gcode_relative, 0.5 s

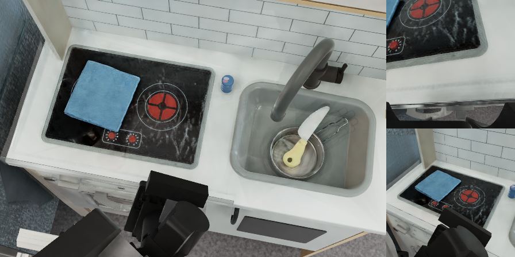R 231 -54 4, 72 15 -68, -3 -97 -24, 50. Camera 92 -148 905, 32 6 -95, 18 -98 0

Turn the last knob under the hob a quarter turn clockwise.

G91 G1 X-4.0 Y-10.2 Z55.9 A-6.0 B3.3 C0.6 S55.8
